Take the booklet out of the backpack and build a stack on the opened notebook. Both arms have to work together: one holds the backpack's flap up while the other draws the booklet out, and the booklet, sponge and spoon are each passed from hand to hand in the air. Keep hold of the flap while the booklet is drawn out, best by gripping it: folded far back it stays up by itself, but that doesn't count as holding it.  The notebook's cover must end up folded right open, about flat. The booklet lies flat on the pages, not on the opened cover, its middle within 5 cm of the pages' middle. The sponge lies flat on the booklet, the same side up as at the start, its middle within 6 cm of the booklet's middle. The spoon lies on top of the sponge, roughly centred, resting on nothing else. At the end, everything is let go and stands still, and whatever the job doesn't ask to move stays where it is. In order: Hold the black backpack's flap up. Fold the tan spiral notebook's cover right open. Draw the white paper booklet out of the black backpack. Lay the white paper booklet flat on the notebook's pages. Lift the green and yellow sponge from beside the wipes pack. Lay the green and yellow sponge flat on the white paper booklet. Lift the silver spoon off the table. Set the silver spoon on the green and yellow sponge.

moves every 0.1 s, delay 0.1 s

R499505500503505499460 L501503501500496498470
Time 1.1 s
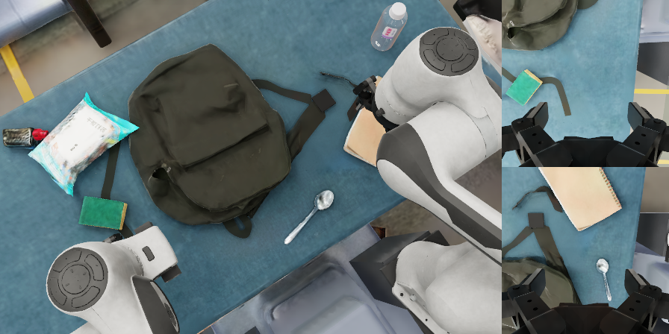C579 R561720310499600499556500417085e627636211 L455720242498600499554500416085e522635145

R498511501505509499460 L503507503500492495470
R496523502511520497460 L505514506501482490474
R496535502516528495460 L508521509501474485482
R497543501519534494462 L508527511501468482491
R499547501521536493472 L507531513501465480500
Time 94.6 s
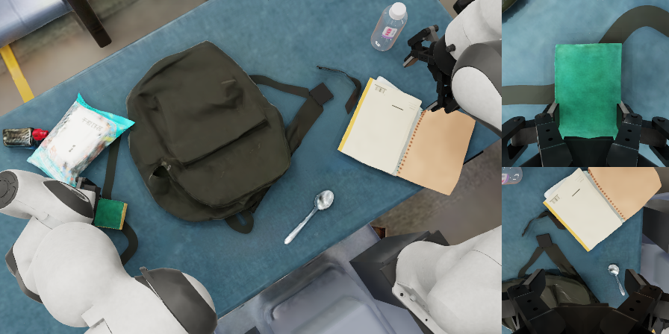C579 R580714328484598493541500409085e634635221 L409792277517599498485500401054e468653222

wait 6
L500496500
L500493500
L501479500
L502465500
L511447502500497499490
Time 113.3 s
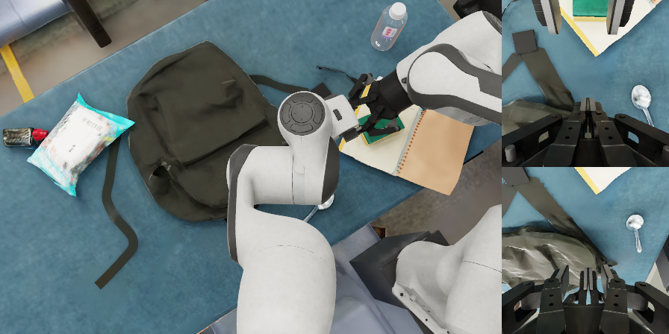C579 R553747319443578474542500409036e634632247 L538758311518598509543500410001e507635207

R480531488 L498495503498502502499
R486526492 L497494502498502503499
R490519495e478495514 L497495502498502503499
R493511497e484496508 L497496502
R495506498 L497497501
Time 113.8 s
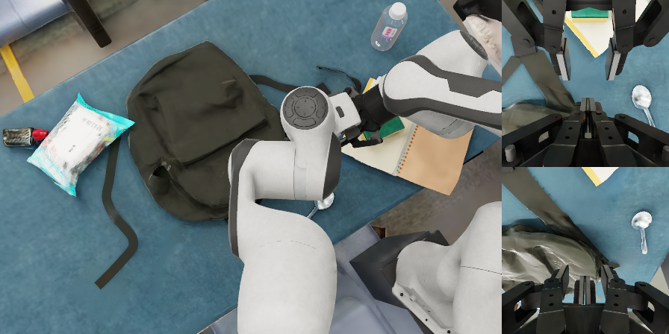C579 R547756316442577473542500409036e628631254 L538758311517598508541500409001e507636208

R496502499 L498499500
R495500499
R494499499
R494499499
R495499499
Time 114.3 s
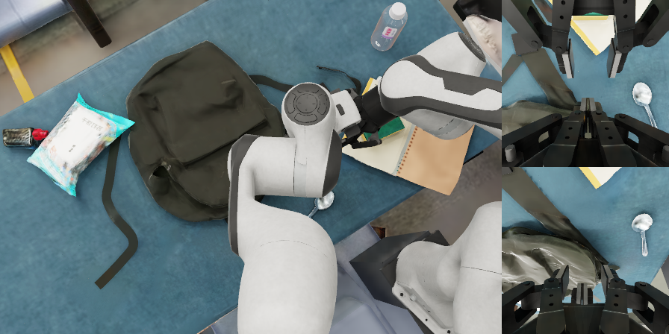C579 R547757315442577474542500409036e626631254 L538757312516599507541500409001e507636208

R497499499
hold
hold
hold
L494503493500499500535
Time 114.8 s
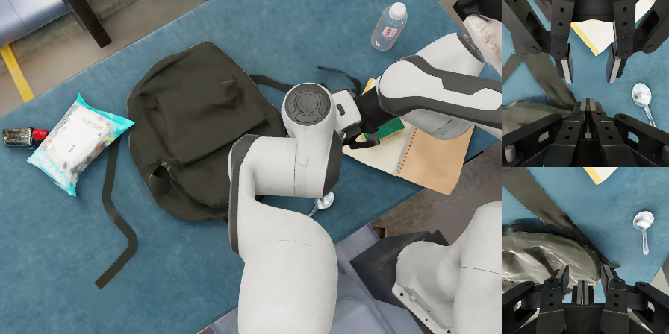C579 R546757315442577473542500409036e626631254 L538757312516599507541500409001e507636208

L488505485501498500535
R502495501 L484513464501493500531
R504490502 L481520445501488499523
R509481504 L486525427502481499515
R514472505 L490526415503476499507
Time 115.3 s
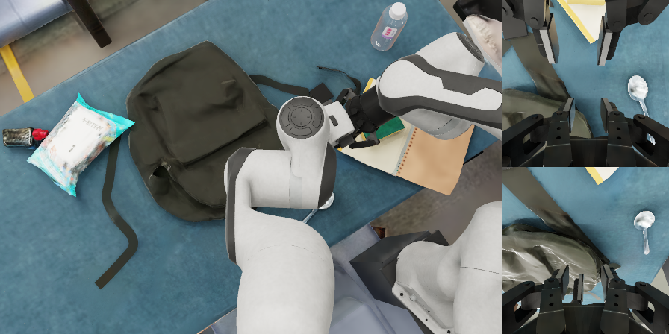C579 R546757316442577474542501409036e627631254 L534763304515599505547498412033e507635206

R518465505 L495527413503474499500
R519460504497501501500 L498528414504475500500
R517464501497501501500 L498531431504480500500
R515470499497501501500 L497534446504486500500
R511480496 L496536464504491500500
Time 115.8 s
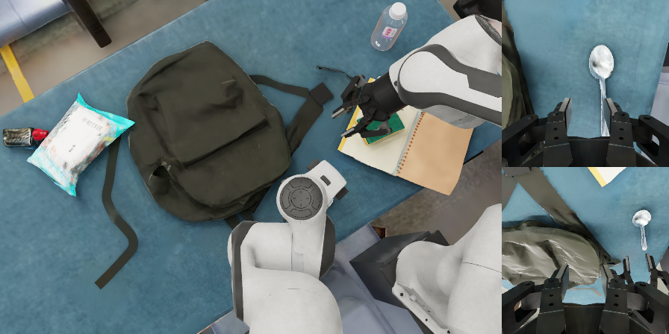C579 R551747320441577475542502409036e632632248 L534776278513599509569498428036e508632198

R508488494 L497539476503495500500
R507492493497500498500 L497537486503498500500
R507494492497500498500 L497535492
R507495493497500498500 L495527497
R507495493 L494519500
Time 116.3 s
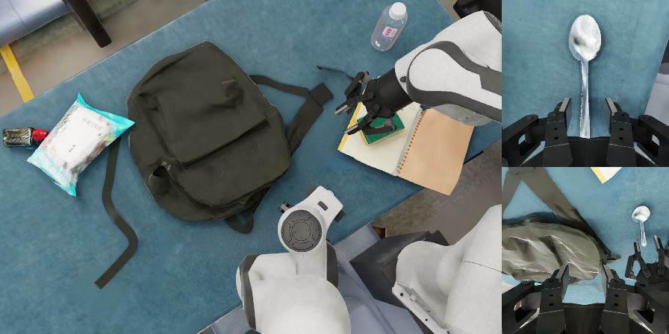C579 R551745320441576475542502409036e634633246 L535788269512599511573498432036e511635205

R506495495 L494510503
R504496497 L496504504
R501497498 L496501504
L496500504
R499501498 L496500503
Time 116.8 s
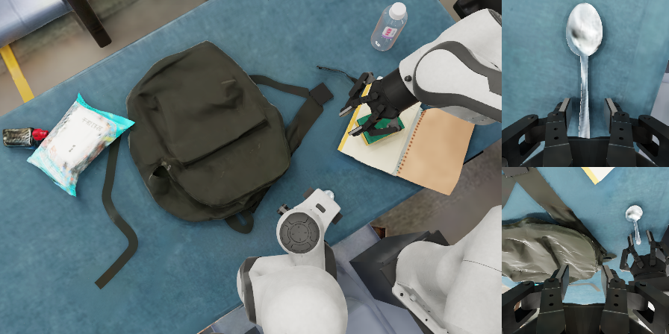C579 R553743319441576473541500409036e636633244 L534792268512599510573498432036e510637210

R499502499 L496500503
R500503499 L496501502
R500503499 L497501500
R500502500 L498501499
hold
